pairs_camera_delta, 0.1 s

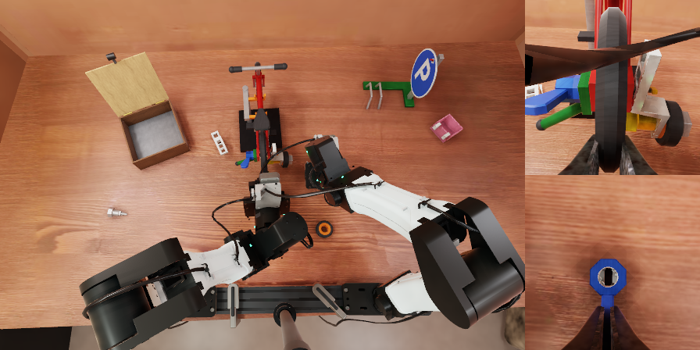R 156 -17 806, 0 -20 98, 100 -5 -1, 6. L 6 4 711, -5 -83 56, 100 -6 0, 15. Camera 786, -2 -32 -95

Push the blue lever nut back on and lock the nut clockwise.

R: position x=-6 y=-16 z=-29 rotation rx=+1.1 ry=-2.3 rz=+1.7 grip=-6 | L: rotation rx=+0.0 ry=+0.1 rz=+0.1 grip=-7
